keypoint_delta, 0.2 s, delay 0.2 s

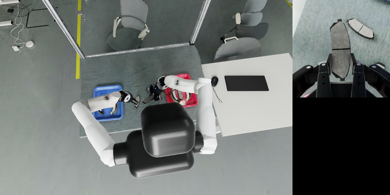R 22 1105 431, -38 91 -18, -43 0 90, 36. L -120 1101 410, 21 96 20, -81 6 58, 59. Camera 1260, -2 93 36, 100 2 0

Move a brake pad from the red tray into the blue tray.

R500500500484500533515500467 L532486493522495519509498490
